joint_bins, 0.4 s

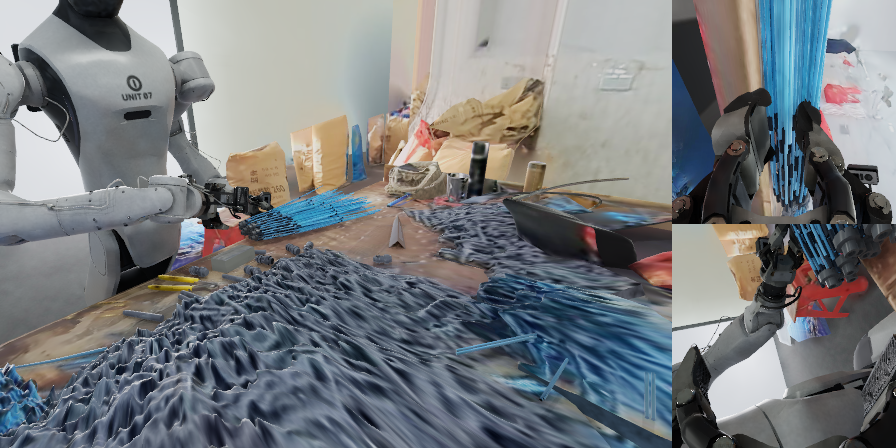R joints -55 -69 32 -95 11 13 62, 230 138 136, -35 86 -38, 20 -32 -92, 119. L joints 142 -88 -103 -95 -19 -42 -11, 160 383 30, 97 18 -17, 17 3 98, 17. Camera 1064 -462 473, -54 75 -37, 81 58 0

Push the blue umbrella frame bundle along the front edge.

128 128 128 128 128 128 128 255 122 122 123 126 132 135 124 33
